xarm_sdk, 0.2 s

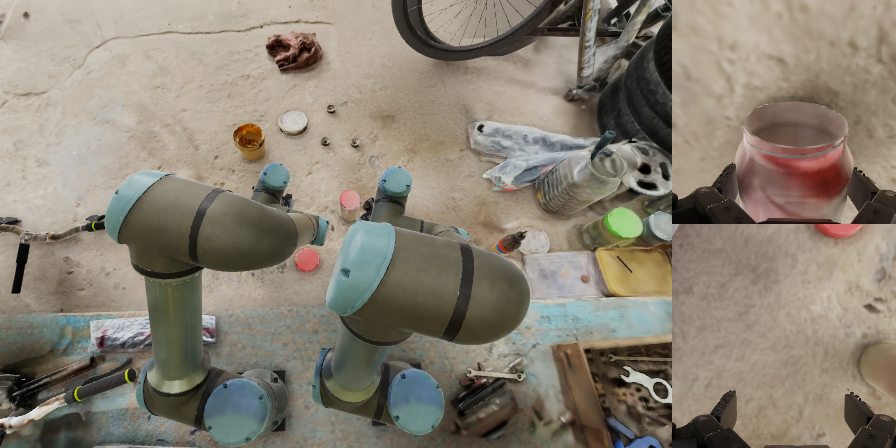R 456 -176 121, 0 1 -100, 86 51 1, 87. L 557 215 46, 6 33 -94, -98 19 0, 87. Camera 73 -5 1132, 38 -4 -93, -5 -100 2
right.set_servo_cartesian([456.1, -175.8, 121.5, 179.6, -0.4, 120.7])
right.set_gripper_position(845)
left.set_servo_cartesian([557.3, 215.4, 46.4, 179.9, 19.8, -101.3])
left.set_gripper_position(846)

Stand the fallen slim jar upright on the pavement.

right.set_servo_cartesian([456.2, -175.8, 121.6, 179.5, -0.4, 120.6])
right.set_gripper_position(850)
left.set_servo_cartesian([558.5, 219.3, 36.0, 180.0, 19.9, -101.4])
left.set_gripper_position(850)
